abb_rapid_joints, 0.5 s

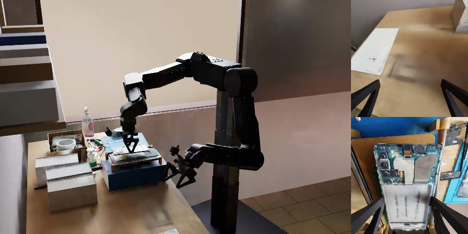R joints -80 -1 90 -66 -106 -83 65, 615 35 153, -1 0 -100, -27 -96 0, 73. L joints 5 -18 7 105 9 -4 -52, 583 337 113, 85 11 -51, 3 -99 -17, 99. Torso joints 53. Base. Camera 1261 1417 853, -51 -79 -34, -84 54 0
T_ROB_R: MoveAbsJ [-79.9,-1.4,89.5,-65.9,-106.0,-82.6,64.9], vmax, fine, tool0;
T_ROB_R: g_MoveTo 72.7;
T_ROB_L: MoveAbsJ [5.1,-17.9,7.2,105.1,9.5,-3.9,-52.5], vmax, fine, tool0;
T_ROB_L: g_MoveTo 98.9;
Set_torso [53.5];
Set_base [0.0,0.0,0.0];

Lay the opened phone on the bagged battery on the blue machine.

T_ROB_R: MoveAbsJ [-78.3,-1.5,89.5,-65.0,-105.6,-82.0,63.7], vmax, fine, tool0;
T_ROB_R: g_MoveTo 60.0;
